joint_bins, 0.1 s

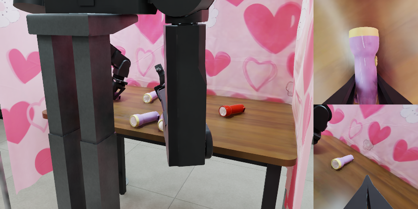R joints -2 2 29 -96 23 -2 10, 444 8 118, 92 39 -2, 36 -83 43, 0. L joints 74 -31 -117 51 -85 10 75, 490 321 19, -30 19 -93, 53 85 0, 36. Camera -569 -399 377, 87 40 -30, 42 -91 0

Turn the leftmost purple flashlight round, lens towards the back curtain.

128 128 128 128 128 128 128 0 128 128 128 128 128 129 128 51
